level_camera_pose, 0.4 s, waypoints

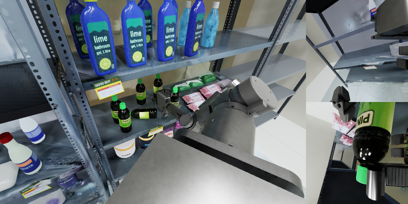R 129 548 739, 80 26 54, 45 34 -83, 99, tips -60 -40 150, -91 -152 147, -67 -173 144, -6 -89 62. L -586 705 -160, -88 45 14, 21 11 97, 129, tips -62 47 147, -95 192 126, -74 219 119, -11 105 32. Base. Head -59 38. Camera 655, 0 61 79, 100 0 0
R532637435580526554545534417099t500500500i500500500m500500500r500500500 L354676210412545514521511597129t500500500i500500500m500500500r500500500 B500500500 E500500

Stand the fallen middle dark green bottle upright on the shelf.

R531636432578532553543535417104
